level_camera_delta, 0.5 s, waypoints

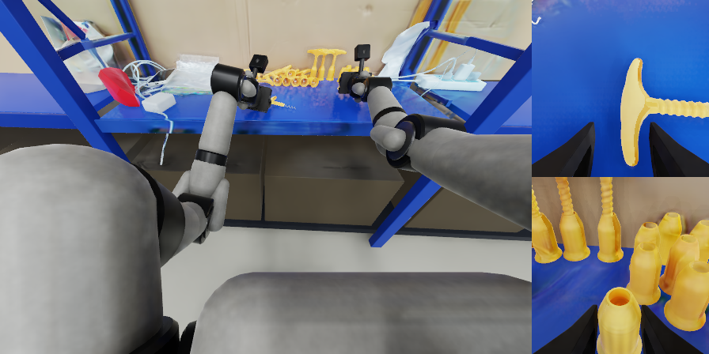R 302 247 770, -6 22 97, 100 0 7, 29. L -6 266 618, 37 51 77, 90 0 -43, 37. Base. Camera 279, 0 71 71, 100 0 0

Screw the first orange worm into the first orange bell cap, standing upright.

R500500500500500500481 L501495501502500500501 B500500500
